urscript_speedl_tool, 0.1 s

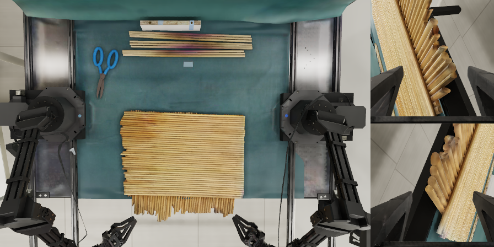R 202 822 -409, -74 44 51, -35 -90 27, 60. L -197 817 -408, 76 44 49, -33 90 -29, 61. Camera 850, 1 100 -3, 100 -1 0

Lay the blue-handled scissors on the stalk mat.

speedl(in_tool([0.005, 0.106, -0.071, 0.00, 0.00, 0.00]), a=5) # right
rq_move(0) # right
speedl(in_tool([0.012, -0.172, -0.093, -0.15, 0.15, -0.24]), a=5) # left
rq_move(1) # left
